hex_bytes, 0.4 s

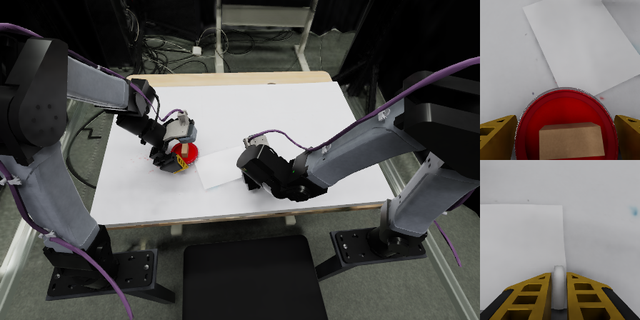R 60 568 359, -28 68 68, 93 0 38, 8. L -122 553 388, 67 74 -2, -3 0 -100, 81. Camera 583, 4 83 56, 100 -5 0

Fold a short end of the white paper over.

8CF7E17357FB7FA7F8FFF8008008008008008003F2
